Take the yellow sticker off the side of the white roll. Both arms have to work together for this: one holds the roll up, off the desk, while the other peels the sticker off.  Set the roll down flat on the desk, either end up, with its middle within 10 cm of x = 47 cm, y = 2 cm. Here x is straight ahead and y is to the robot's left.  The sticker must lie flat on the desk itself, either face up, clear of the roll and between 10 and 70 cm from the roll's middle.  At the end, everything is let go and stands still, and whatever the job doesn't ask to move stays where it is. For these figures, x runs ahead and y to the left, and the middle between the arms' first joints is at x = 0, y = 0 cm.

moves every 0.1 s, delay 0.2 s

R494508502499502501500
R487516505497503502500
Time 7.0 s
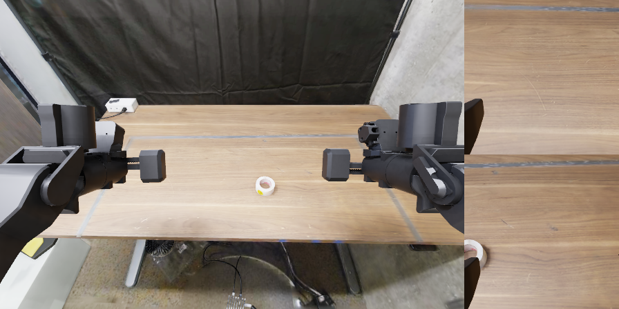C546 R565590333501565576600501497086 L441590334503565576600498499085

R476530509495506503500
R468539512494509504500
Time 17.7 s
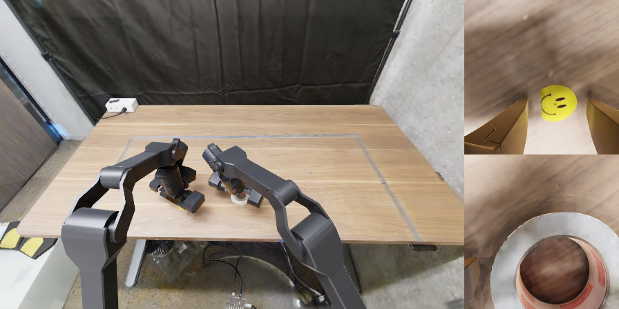C546 R503658354520595526586496449087 L452660344501600496585497448033

hold
R500490500 L500491499
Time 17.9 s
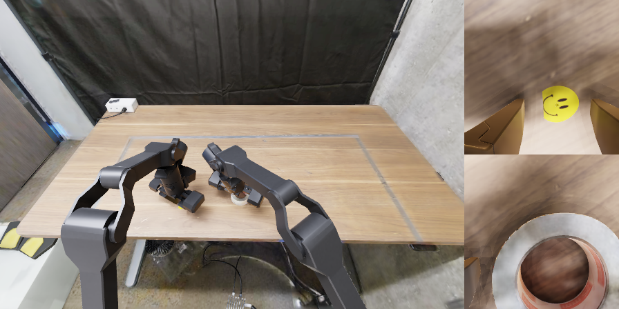C546 R503658354520595526586496449086 L452660345501600497585497448038

R500479500 L500483499
R504465493 L500470496
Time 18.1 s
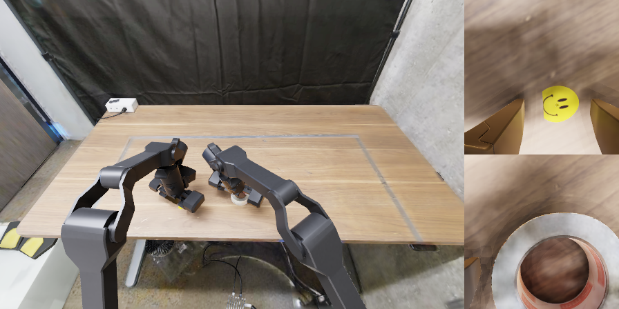C546 R503658354520595526586496449086 L452660345501600497585497448038

R509457484 L500460494
R512466479 L500464491
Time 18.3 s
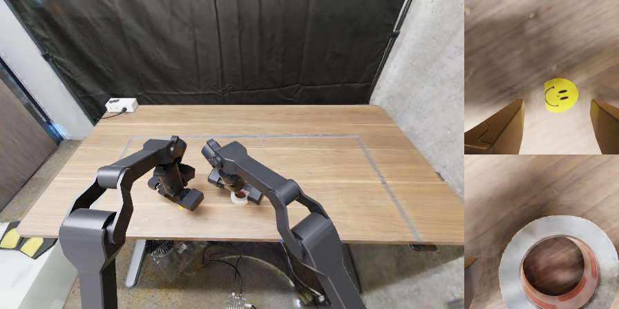C546 R503654354520595525586496449086 L451658345501600497586498448038

R513478477 L500471491
R508492486 L501485494
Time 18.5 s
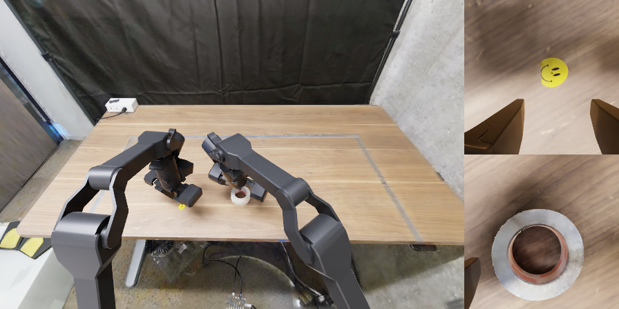C546 R505644350520595526586496449086 L451648343501600496586498448038

R502497496 L501494499
hold
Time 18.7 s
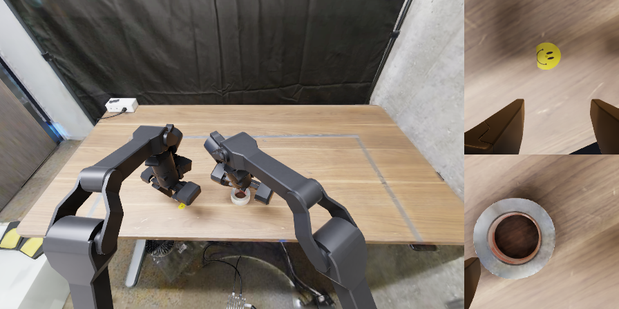C546 R507641346520595525586496449086 L451644341501600496585497448038

hold
hold
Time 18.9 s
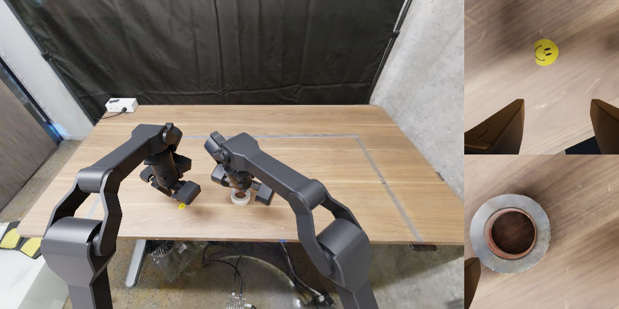C546 R507640345520595525586496449086 L451643341501600496585497448038

hold
hold
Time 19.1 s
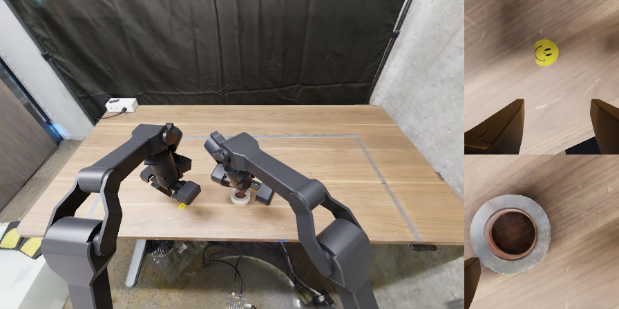C546 R507640345520595526586496449086 L451643341501600496585497448038

hold
hold
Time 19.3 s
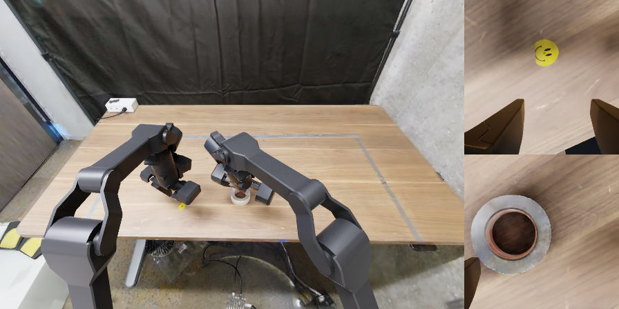C546 R507640345520595526586496449086 L451643341501600496585498448038

hold
hold
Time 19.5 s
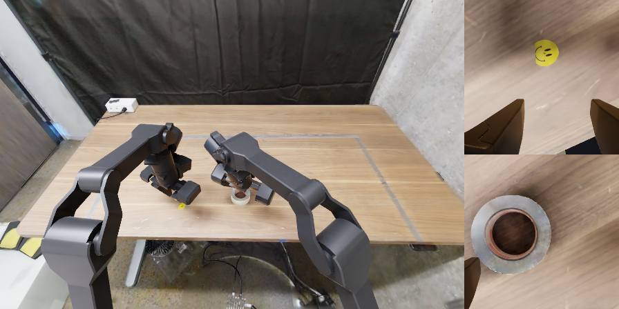C546 R507640345520595526586496449086 L451643341501600496585498448038

hold
hold
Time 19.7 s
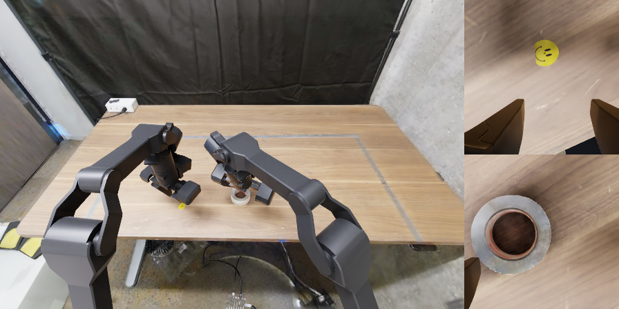C546 R507640345520595526586496449086 L451643341501600496585498448038

hold
hold
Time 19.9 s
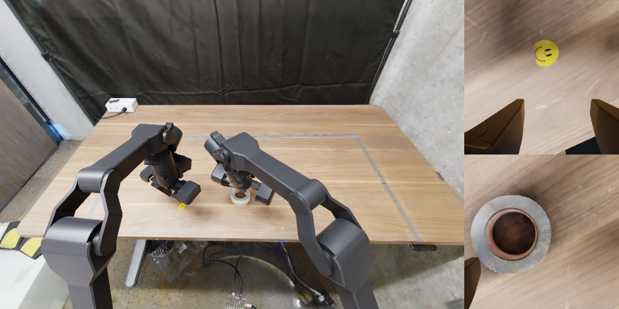C546 R507640345520595526586496449086 L451643341501600496585498448038

hold
hold
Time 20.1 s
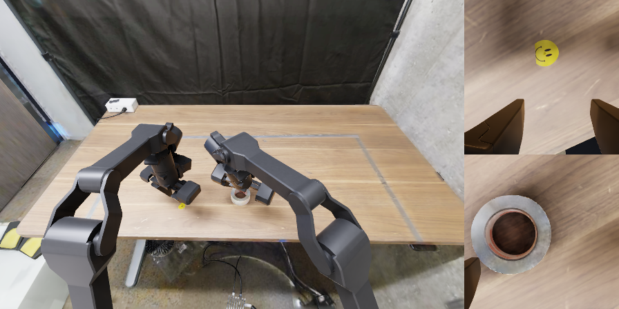C546 R507640345520595526586496449086 L451643341501600496585498448038

done
